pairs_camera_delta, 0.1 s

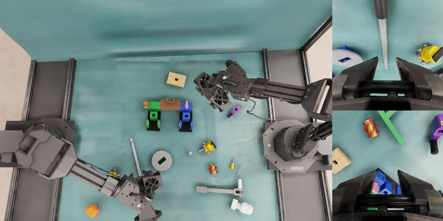R 161 -48 1004, -4 20 98, 64 75 -13, 42. L -103 240 967, -19 -16 97, -96 23 -15, 36. Camera 1039, -1 -28 -96

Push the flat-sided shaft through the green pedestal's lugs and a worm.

R: position x=+17 y=-36 z=+34 rotation rx=+12.3 ry=+9.8 rz=-15.8 grip=-1 | L: position x=+4 y=+0 z=-1 rotation rx=+1.4 ry=+0.7 rz=+0.1 grip=-1
